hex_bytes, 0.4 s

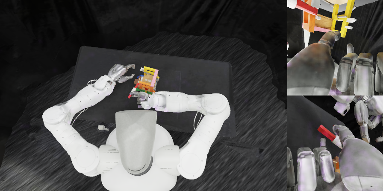R -85 1105 345, -98 9 19, -8 -99 9, 32, tips -46 -75 199, -44 -114 199, -24 -78 98, -3 -82 92, 18 -87 80. L -77 1058 491, 74 60 31, 4 -50 87, 31, tips -46 73 197, -45 112 197, -25 75 101, -5 78 96, 15 80 86. Camera 1288, -1 96 30, 100 1 0

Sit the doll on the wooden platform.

80780074F800800800A3C800800800800800800800800800800800800800800800800800800800800800A68800800800800800800800800800800800800800800800
